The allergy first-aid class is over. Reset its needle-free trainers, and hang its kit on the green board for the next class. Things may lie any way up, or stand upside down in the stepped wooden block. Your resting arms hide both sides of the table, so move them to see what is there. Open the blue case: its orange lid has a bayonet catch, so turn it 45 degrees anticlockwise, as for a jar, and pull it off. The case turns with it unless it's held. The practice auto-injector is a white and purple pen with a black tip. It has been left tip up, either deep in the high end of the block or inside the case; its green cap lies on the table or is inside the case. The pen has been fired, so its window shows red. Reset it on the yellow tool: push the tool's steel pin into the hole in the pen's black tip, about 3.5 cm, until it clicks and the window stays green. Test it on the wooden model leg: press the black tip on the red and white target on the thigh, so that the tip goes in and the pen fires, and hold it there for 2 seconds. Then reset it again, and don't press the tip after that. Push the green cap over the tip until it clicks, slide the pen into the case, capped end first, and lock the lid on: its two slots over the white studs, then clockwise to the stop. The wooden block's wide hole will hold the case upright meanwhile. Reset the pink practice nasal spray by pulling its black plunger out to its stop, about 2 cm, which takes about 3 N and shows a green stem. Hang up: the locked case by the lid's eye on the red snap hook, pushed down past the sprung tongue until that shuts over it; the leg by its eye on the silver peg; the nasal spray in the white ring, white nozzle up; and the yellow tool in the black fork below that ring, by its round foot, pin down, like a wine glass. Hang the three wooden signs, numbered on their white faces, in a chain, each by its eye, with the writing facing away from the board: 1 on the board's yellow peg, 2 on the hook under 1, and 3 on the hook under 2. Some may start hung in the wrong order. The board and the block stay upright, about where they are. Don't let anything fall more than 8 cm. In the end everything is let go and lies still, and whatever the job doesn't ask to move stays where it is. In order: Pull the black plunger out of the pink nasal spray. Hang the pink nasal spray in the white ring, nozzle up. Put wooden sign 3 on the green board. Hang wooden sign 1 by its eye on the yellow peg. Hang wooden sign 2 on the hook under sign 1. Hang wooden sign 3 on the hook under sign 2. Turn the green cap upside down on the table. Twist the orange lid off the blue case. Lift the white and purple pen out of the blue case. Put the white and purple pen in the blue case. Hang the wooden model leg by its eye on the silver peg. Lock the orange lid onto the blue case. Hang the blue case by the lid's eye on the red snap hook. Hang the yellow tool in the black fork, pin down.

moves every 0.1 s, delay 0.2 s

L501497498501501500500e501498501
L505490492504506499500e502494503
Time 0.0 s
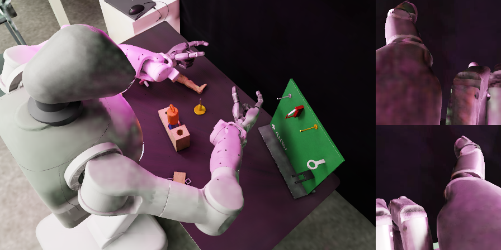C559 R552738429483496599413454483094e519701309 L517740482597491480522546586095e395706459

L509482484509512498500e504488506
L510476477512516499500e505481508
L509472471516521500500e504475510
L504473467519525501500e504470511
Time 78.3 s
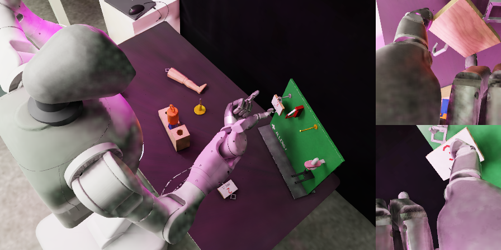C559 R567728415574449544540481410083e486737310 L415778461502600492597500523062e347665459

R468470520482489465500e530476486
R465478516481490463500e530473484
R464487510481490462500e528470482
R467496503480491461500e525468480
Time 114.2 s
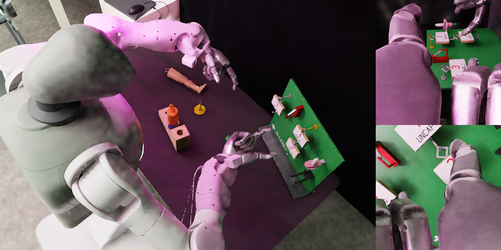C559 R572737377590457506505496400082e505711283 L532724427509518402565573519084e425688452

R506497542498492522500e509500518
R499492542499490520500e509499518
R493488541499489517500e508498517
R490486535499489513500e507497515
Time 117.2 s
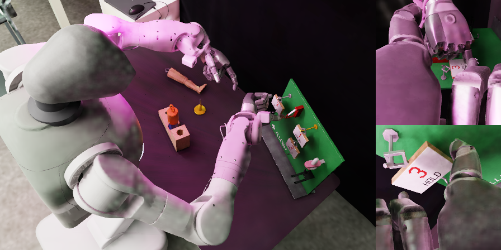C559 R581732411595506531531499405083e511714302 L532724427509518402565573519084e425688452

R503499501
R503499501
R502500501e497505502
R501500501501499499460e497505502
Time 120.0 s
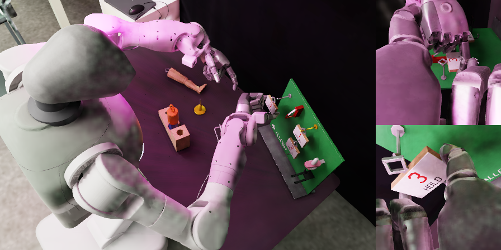C559 R576730409595506532532499405062e508716298 L532724427509518402565573519084e425688452

R498500498
R497500498
R497500499
R497500499
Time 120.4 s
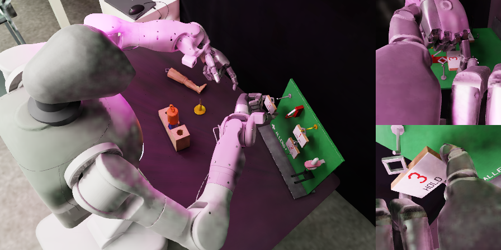C559 R575729409595506532532499405062e508716298 L532724427509518402565573519084e425688452

R498501498
R499501499
hold
hold
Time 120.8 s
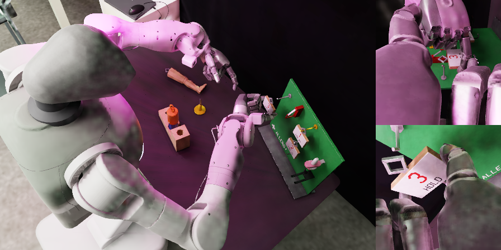C559 R574730408595506532532499405062e508716296 L532724427509518402565573519084e425688452

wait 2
R502511485e497498487
R505534452500501501490e491491461
R504546430e487481447
R501534443e490481459
R500513476e496491484
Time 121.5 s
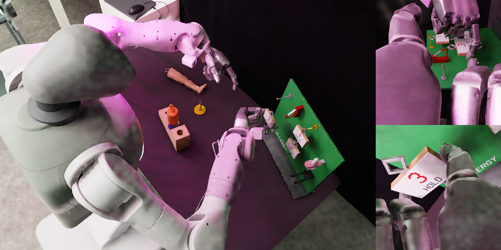C559 R575739395595506531531500405062e506714288 L532724427509518402565573519084e425688452

R500502496
hold
hold
hold
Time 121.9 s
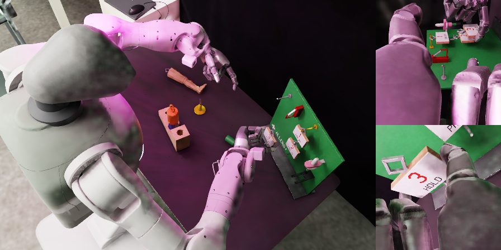C559 R575745385595507531531499405062e503710279 L532724427509518402565573519084e425688452

R504506497e500500500
R512521488500500501490e499502501
R519537478499499502490e498504502
R520545471e498506502
R515540471499500502490e498506502
R508526481e498504501
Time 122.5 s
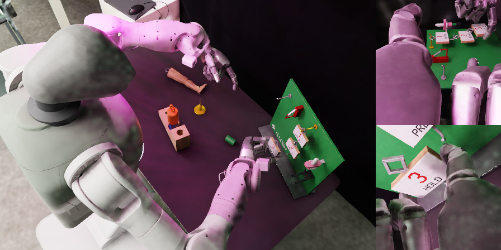C559 R581757377595508531532499405062e503711280 L532724427509518402565573519084e425688452

R503510493e500501501
R500502499
hold
hold
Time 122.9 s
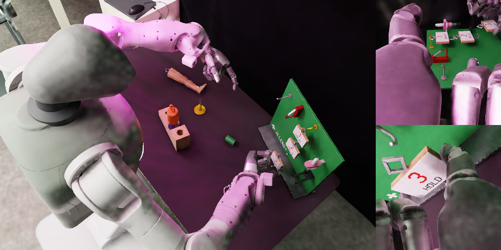C559 R585766371594510531532499405062e503712280 L532724427509518402565573519084e425688452

hold
R504499502
R507498503501500500490
R507497503502500500490
R505498503
R505499503
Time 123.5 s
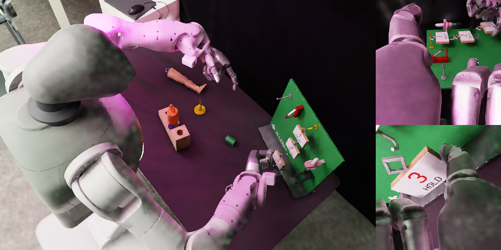C559 R587765371595510531531500405062e503713281 L532724427509518402565573519084e425688452

R506500502
R505500502
R504500503
R504500502
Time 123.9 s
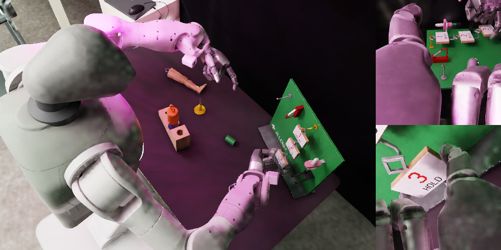C559 R589765372595510531531501405062e504713283 L532724427509518402565573519084e425688452

R503501502
R503502502
R503502501
R503501501
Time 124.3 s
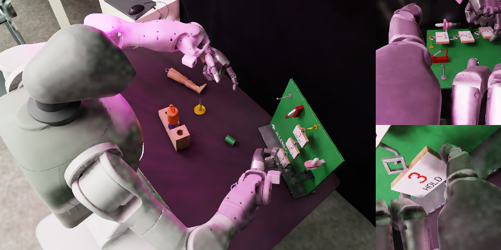C559 R591765373595510531531501405062e504714285 L532724427509518402565573519084e425688452

R502501502
R502501502
R501501501
R501502501
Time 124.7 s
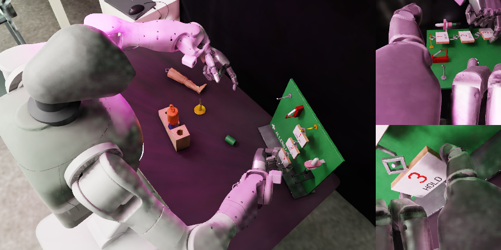C559 R592766373595510531531501405062e505715286 L532724427509518402565573519084e425688452

R501503501
R501503501
R502503501
R502502501
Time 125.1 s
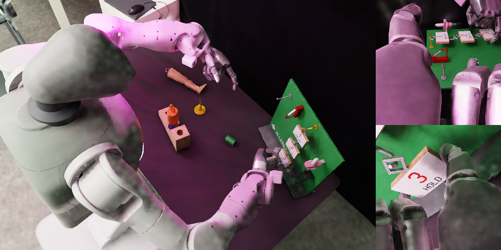C559 R593767373595510531531501405062e505715288 L532724427509518402565573519084e425688452

R501502501
hold
hold
hold
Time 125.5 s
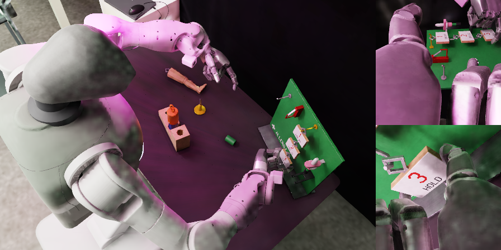C559 R594767374595510531531501405062e505716288 L532724427509518402565573519084e425688452

hold
R499500501500500500526
R500500501500500500526
R500501500500500500519
R500500500
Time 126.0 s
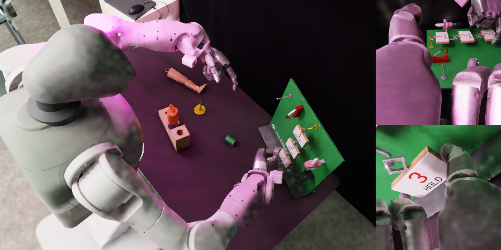C559 R594767374595509531531501405072e505716289 L532724427509518402565573519084e425688452

hold
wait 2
R494499498
R488499496
R488500494
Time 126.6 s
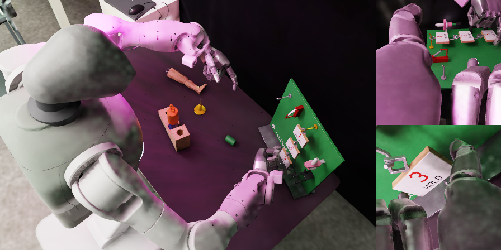C559 R593767374594509532532501405082e505716288 L532724427509518402565573519084e425688452

R490499495
R490497495500500500496
R489496495
R489496495
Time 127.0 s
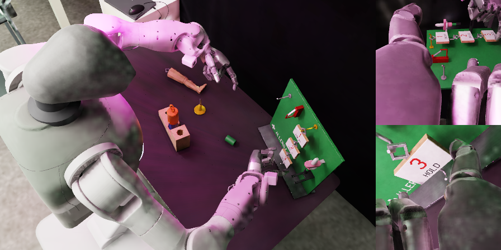C559 R588767372594509532532501405082e503714283 L532724427509518402565573519084e425688452

R490496496
R492496496
R495497497
R489483495500501500468
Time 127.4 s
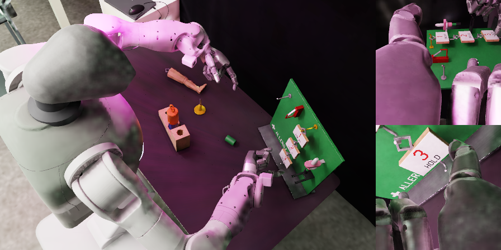C559 R583764370594509532532502405081e502710278 L532724427509518402565573519084e425688452

R480467493500501500468
R489480494499500500490
R499497497
hold
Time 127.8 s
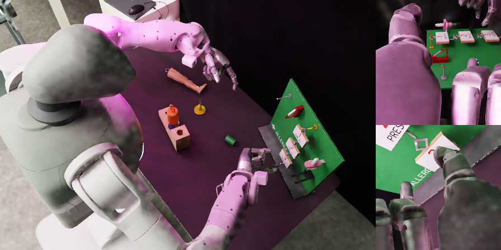C559 R577756369595509531531502405046e502705273 L532724427509518402565573519084e425688452

hold
R499502503501501500500e499504502
R498504511502505500500e498513508
R496507520503509500500e496524515
R492509527504512501500e492533523
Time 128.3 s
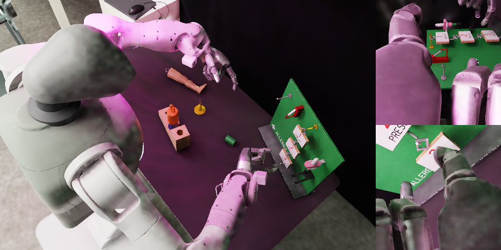C559 R577756370595509529529502404046e501707274 L532724427509518402565573519084e425688452

R488511531505516503500e489539530
R482511533506518506500e485540536
R478510532506519508500e482538539
R474509529506519510500e479534541
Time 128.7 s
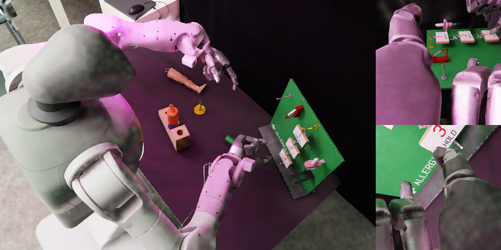C559 R572761383599512505504510401046e496722286 L532724427509518402565573519084e425688452

R472508526506517512500e479528539
R472508522506515512500e480521534
R477505516504511510500e484515527
R486503509502506506500e490508516
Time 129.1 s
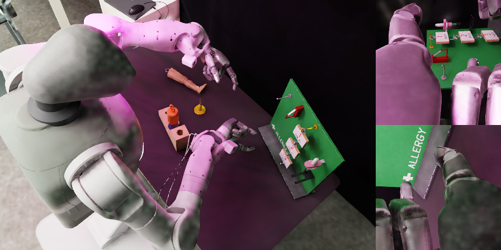C559 R560765394594530481475516405046e488734301 L532724427509518402565573519084e425688452

R495501503501503502500e497503506
hold
hold
hold
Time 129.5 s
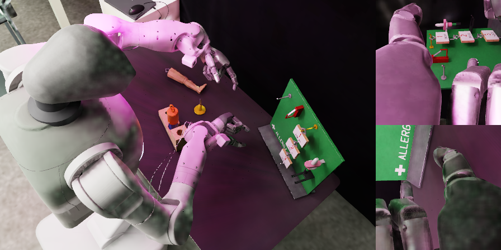C559 R557766396591535476469517406046e485738307 L532724427509518402565573519084e425688452

hold
R497505503501503503500e498502507
R488516510503511512500e493505525
R474526521505517522500e488507543
R459527530505518527500e484504552
R453522532503515526500e484501548
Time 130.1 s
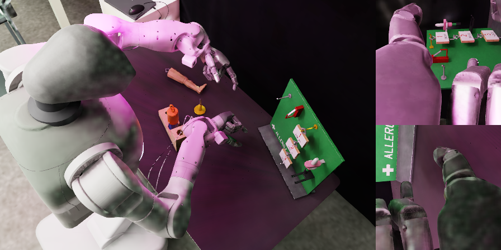C559 R553771399581548467456514411046e483739314 L532724427509518402565573519084e425688452

R465512524502509517500e489498532
R486503510501503506500e496499512
R498500501
hold
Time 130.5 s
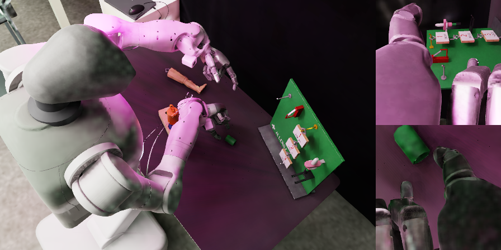C559 R537779409556570456438501422046e478739330 L532724427509518402565573519084e425688452

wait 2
R504503497
R508507494
R507507494
R506506494500500500496e493503500
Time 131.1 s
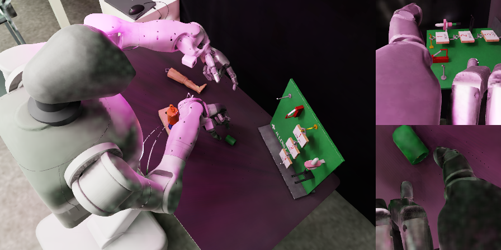C559 R538780408555571456438500422046e477739330 L532724427509518402565573519084e425688452

R508507494e492503500
R505508496
R505505496
R505504497
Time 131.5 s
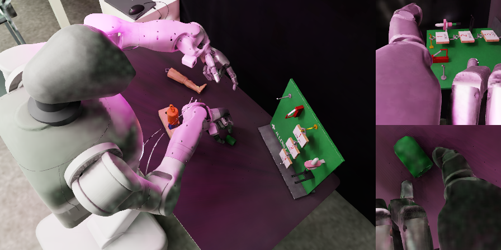C559 R541783406555571456438500422044e476740330 L532724427509518402565573519084e425688452

R503503498
R502501499
R502501499
hold
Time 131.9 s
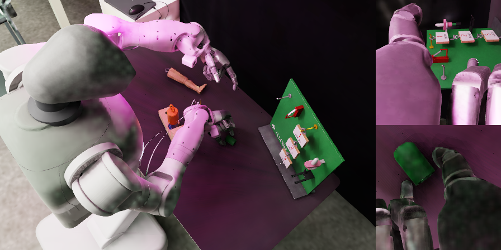C559 R542785404555571456438500422044e476740329 L532724427509518402565573519084e425688452

R500500500500500500460
R500500500500500500460
R500500500500500500479
R500500500500500500479
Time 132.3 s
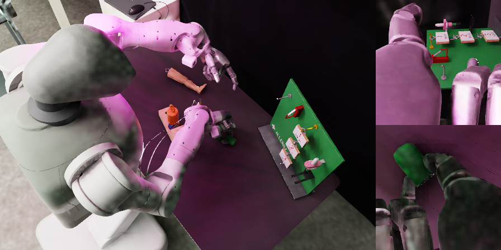C559 R543785404555571456438500422023e476740329 L532724427509518402565573519084e425688452

R500500500500500500479
R500497500
R500494500
R501482500
R501470500
R501481500
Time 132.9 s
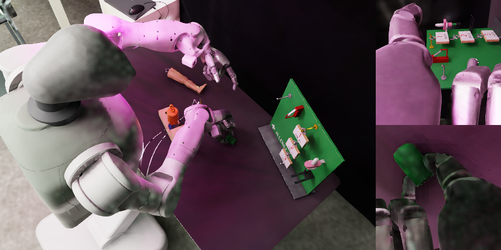C559 R543781404555571456438500422023e477740329 L532724427509518402565573519084e425688452

R500496499
hold
hold
hold
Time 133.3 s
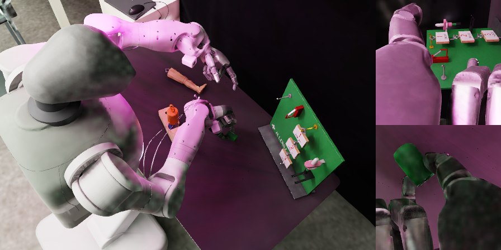C559 R543776404555571456438500422023e479739328 L532724427509518402565573519084e425688452

hold
R503501497499500498490e500500498
R512501487496500494490e501501493
R522500475492500489490e503501487
R530499464489500485490e505501481
R536495455486500481490e506500475
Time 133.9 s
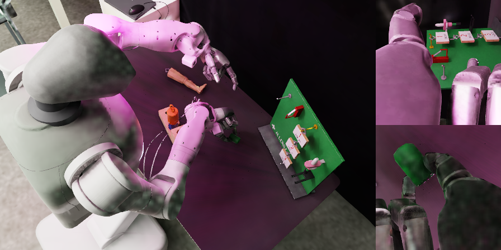C559 R548776398562562451438501422023e480740324 L532724427509518402565573519084e425688452

R539490449483499479490e506499472
R539485447480497477490e506497468
R536479448477495475490e507495466
R532474452475493475490e507493465
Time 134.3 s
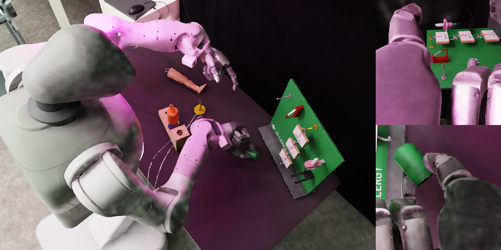C559 R563773380576531442439501421023e482739314 L532724427509518402565573519084e425688452

R527472458474492476490e506491465
R521471464474491477490e506489466
R515472472474490478490e506487467
R510475479475489480490e505487471
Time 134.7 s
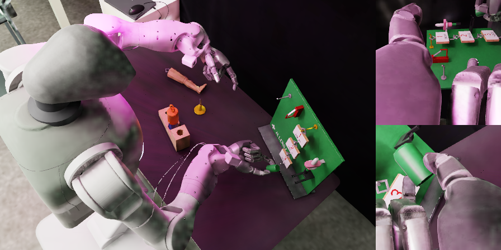C559 R577759358583471453448490415023e485735298 L532724427509518402565573519084e425688452

R506480485477490484490e504487474
R502484490479491487490e504487478
R500488494482492489490e504489482
R500493496487494492490e503492488
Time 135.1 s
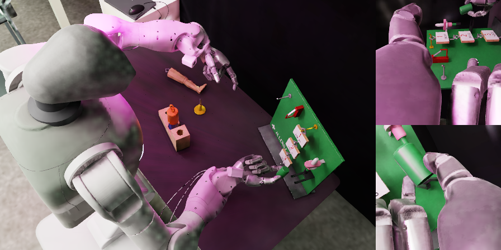C559 R580749351576438482456471415023e487730287 L532724427509518402565573519084e425688452

R500497498493497496490e502495494
Re501498498
hold
hold
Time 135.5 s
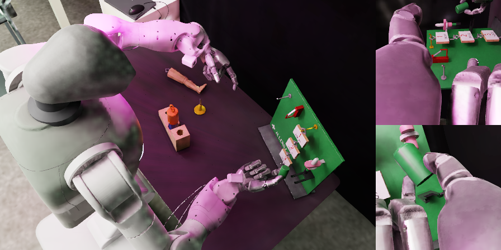C559 R580748350572431494458464416023e488727283 L532724427509518402565573519084e425688452

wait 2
R499499503499499500490e501500500
R497497511497496498490e502499501
R495496522495493496490e505499504
R492494532493491495490e508498506
R487491540490489494490e509497506
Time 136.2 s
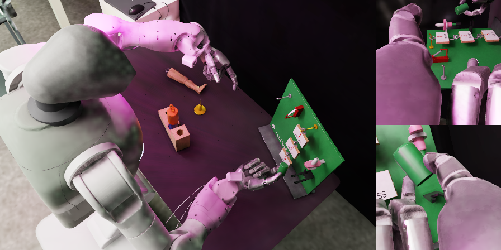C559 R579747354570429500461462416023e489727283 L532724427509518402565573519084e425688452

R483491546488486492490e510496507
R478492551486484489490e513495509
R473493554483484487490e514494510
R469494554482483485490e515493510
